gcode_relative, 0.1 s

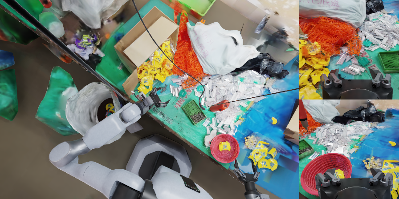R 288 -324 134, 77 23 -60, 26 -96 -3, 90. L 456 220 107, 64 -43 -64, -57 -82 0, 80. Camera 276 249 1256, 9 4 -99, 41 -91 0

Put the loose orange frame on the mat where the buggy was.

T2 G91 G1 X18.5 Y-14.0 Z-4.2 A0.1 B0.3 C-1.1 S79.9
